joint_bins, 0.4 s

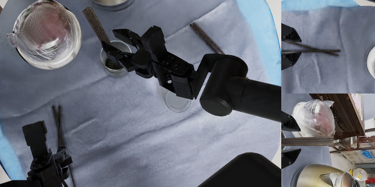R joints -13 -28 46 -83 -44 2 -16, 533 -86 159, 83 34 -43, 30 -94 -16, 40. L joints -15 46 -47 -104 78 47 41, 363 193 91, 36 -10 -93, -26 -97 0, 23. Camera 169 51 1253, 18 -11 -98, -52 -85 0

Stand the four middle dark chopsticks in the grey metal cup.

183 83 129 57 132 111 98 95 128 128 128 128 128 128 128 56
